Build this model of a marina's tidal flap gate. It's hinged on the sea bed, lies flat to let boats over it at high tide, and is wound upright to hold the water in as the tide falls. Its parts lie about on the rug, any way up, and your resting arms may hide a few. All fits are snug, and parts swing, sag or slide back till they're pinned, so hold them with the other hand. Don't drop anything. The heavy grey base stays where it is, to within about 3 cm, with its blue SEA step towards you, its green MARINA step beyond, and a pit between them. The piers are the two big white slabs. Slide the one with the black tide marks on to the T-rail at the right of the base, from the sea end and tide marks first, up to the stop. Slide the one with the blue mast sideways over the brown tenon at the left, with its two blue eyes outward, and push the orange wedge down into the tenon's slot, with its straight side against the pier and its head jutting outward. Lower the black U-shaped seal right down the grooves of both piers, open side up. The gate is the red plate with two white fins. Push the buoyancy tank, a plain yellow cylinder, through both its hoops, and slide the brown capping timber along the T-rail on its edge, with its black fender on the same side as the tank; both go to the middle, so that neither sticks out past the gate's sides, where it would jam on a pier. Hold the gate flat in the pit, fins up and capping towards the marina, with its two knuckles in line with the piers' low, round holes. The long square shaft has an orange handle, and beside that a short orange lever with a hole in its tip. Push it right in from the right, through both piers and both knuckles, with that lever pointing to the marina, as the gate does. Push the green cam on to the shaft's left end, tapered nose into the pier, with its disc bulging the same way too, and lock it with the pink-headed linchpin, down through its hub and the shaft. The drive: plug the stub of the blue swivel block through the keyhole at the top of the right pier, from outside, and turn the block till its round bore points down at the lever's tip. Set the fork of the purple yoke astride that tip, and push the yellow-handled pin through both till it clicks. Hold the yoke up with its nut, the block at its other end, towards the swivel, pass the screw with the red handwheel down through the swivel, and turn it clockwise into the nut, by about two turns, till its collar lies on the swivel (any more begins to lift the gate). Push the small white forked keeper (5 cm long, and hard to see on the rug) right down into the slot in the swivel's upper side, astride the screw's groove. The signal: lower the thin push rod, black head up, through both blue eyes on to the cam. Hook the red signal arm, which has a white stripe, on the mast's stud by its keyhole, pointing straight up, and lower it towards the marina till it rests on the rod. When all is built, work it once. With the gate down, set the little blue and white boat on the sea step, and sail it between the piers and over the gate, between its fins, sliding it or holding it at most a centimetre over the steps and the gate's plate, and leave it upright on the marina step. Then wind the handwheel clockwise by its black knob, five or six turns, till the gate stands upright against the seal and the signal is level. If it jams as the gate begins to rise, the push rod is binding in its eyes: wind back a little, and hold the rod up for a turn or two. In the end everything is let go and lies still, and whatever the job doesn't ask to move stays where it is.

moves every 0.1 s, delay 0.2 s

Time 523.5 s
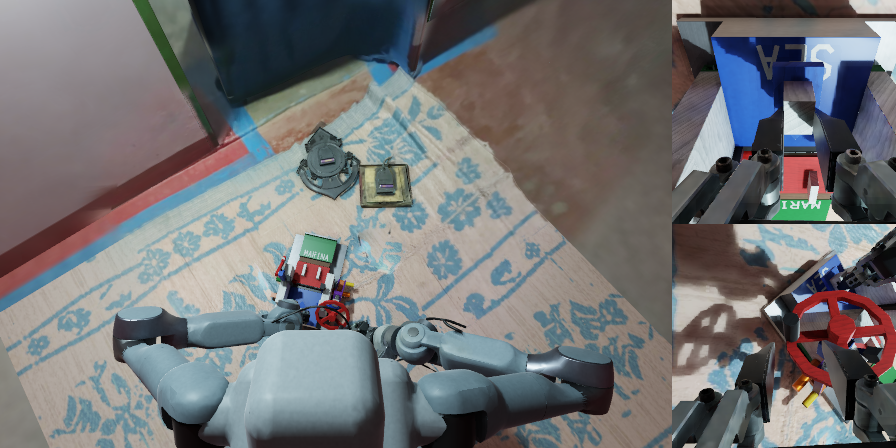C570 R508834287448583519444450566033e627735249 L468866308504597525403499523018e383756275

L497503503
L498501503
L498500502
L497500503
L497500503
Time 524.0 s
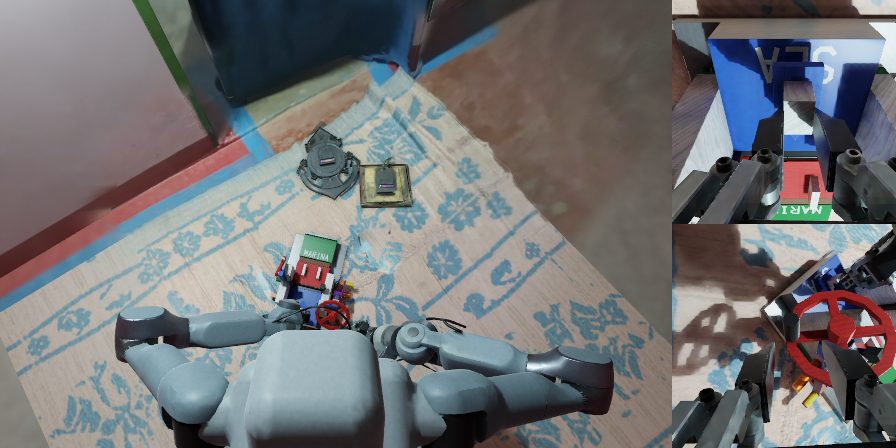C570 R508834287448583519444450566033e627735249 L469867308504597525403499523018e384757276

L497500503
L497500503
L497500503
L498500502
L499500502
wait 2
L500503500499501499490
L501505499498501499490
L499504499
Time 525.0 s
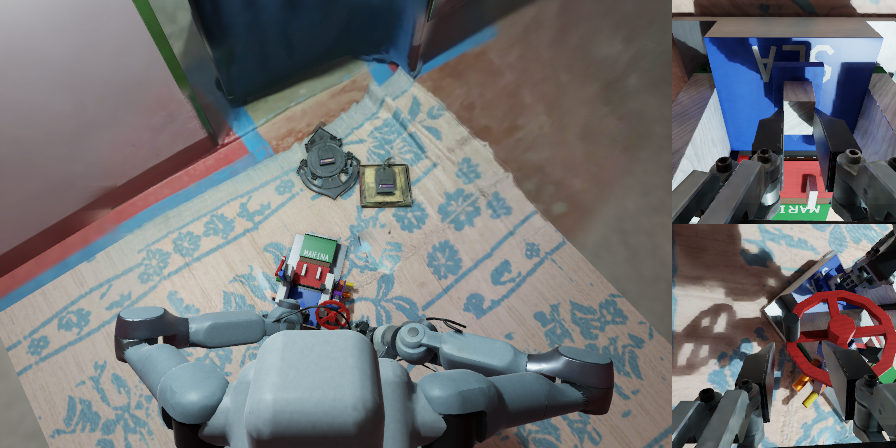C570 R508834287448583519444450566033e627735249 L468868308505597524403499523018e384757276

L500503500
L501504499
L500504499
L500503499
L500503499
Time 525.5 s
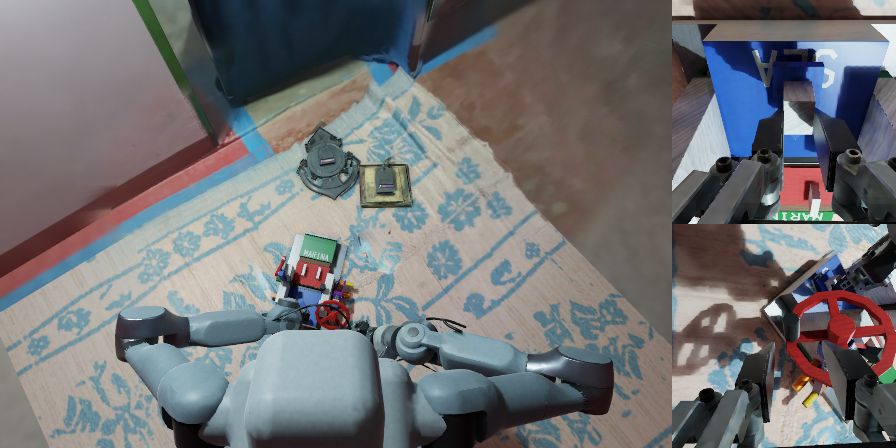C570 R508834287448583519444450566033e627735249 L468870308505597524403499523018e384757276

L501503499
L501503499
L500503500
L500500500
hold
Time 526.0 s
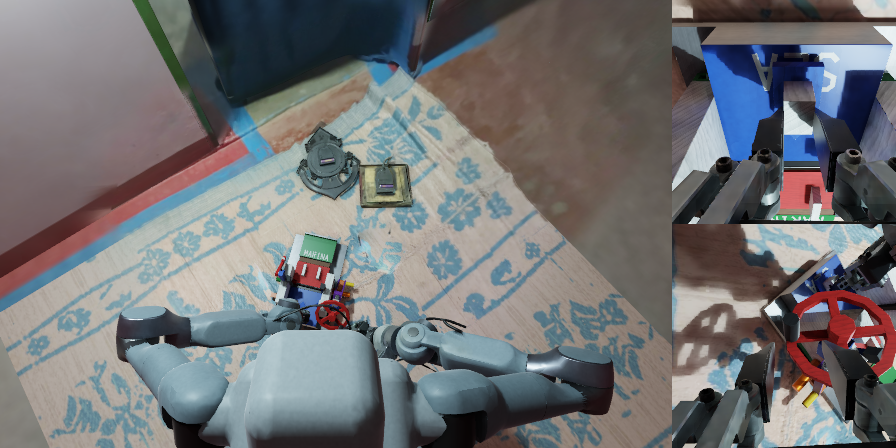C570 R508834287448583519444450566033e627735249 L468870308505597523403500523018e385757277

L500499500
L500498499
L500499499
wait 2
L501498503
L502497506
L505497517
L507498525
L507498532
L507499533
L507499534
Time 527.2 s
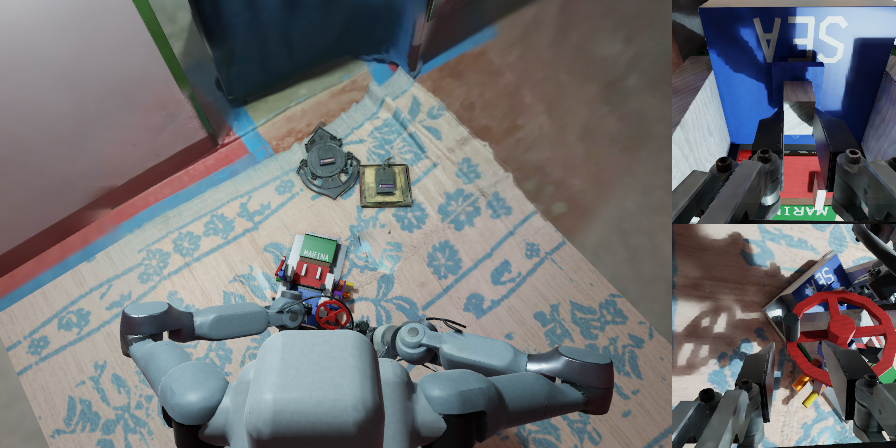C570 R508834287448583519444450566033e627735249 L471869316505597523403500524018e387757280

L507499534
L506500533
L506500533
L506500533
L507500534e516503511
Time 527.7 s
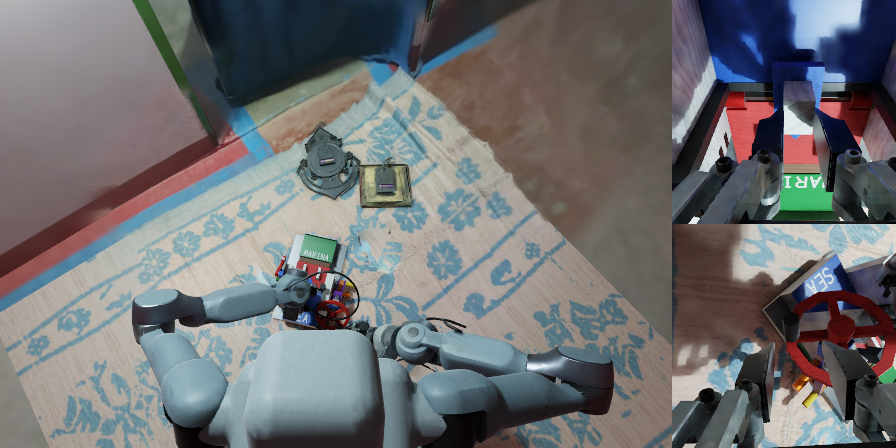C570 R508834287448583519444450566033e627735249 L475869332505597523403500524018e393758286

L507500534e516503511
L506500533
L506500533
L506500532
L503500520
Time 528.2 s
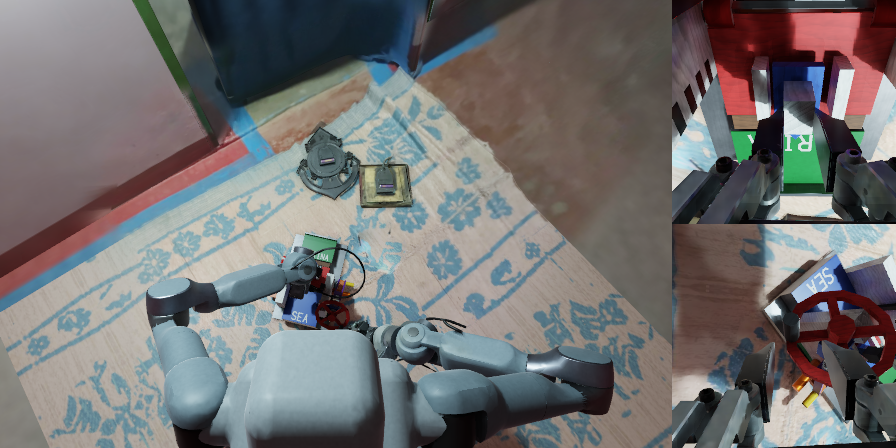C570 R508834287448583519444450566033e627735249 L479869348505597523403500524018e400758292

L501500518
L503501517e512492515
L504500519e513490516
L501500515
L500501510
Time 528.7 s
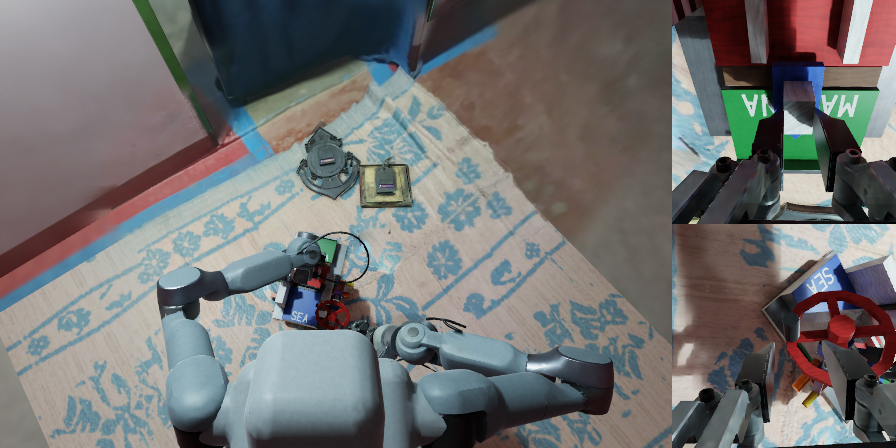C570 R508834287448583519444450566033e627735249 L481869359505597524403500523018e406756298

L502501508
L502500509
L501500508e507492510
L501500508e507491510
L500501508
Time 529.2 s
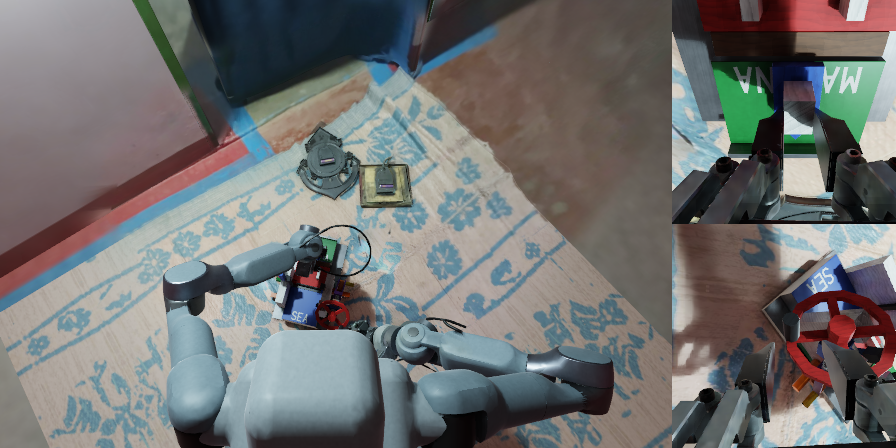C570 R508834287448583519444450566033e627735249 L482870362506597523403500523018e409755301

L500503506
L500503503
L500502501
Le503495505
Le502495505
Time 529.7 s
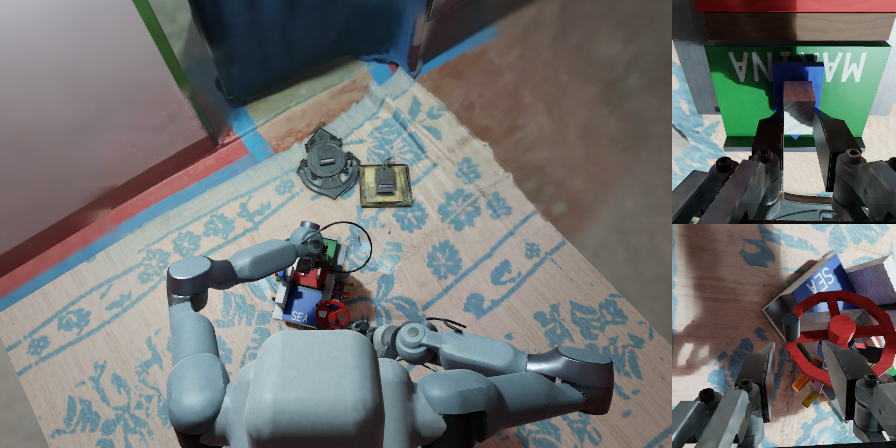C570 R508834287448583519444450566033e627735249 L482870364505597523403500523018e411753303

hold
hold
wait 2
R498505501 L500500501500500500514
R495510502 L500500500500500500512
R492517503 L499495499500500501510
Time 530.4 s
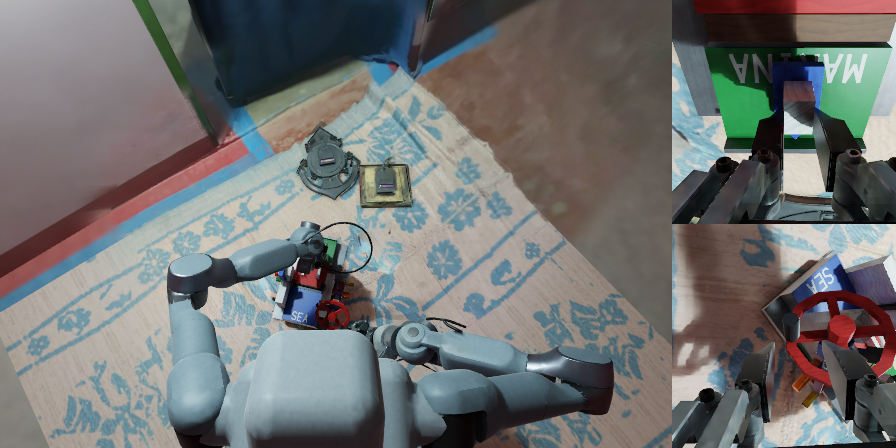C570 R508834287448583519444450566033e626736250 L482870364505597523403499523018e411752304

R490522503 L499491497
R492520503 L500481495
R495517502 L500474493e486484504
R496513502 L496469494500501498500e478480503
R495512502 L490468494501501497500
